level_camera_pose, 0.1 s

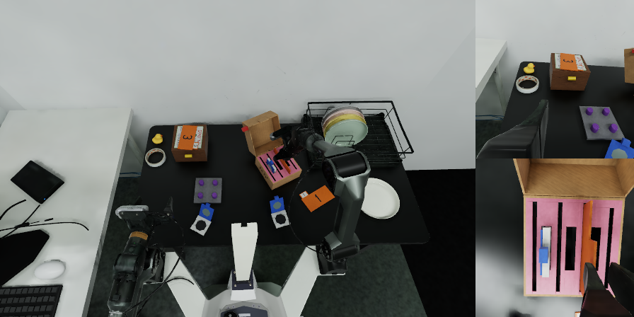R 187 949 576, -12 96 24, 88 -1 47, 15. L -281 825 330, 8 32 94, 99 -9 -5, 100. Camera 1078, -1 86 51, 100 1 0
R547737394488596524588499547015 L430706332508532594599491495100

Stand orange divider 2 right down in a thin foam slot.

R546737394488596524588499548014
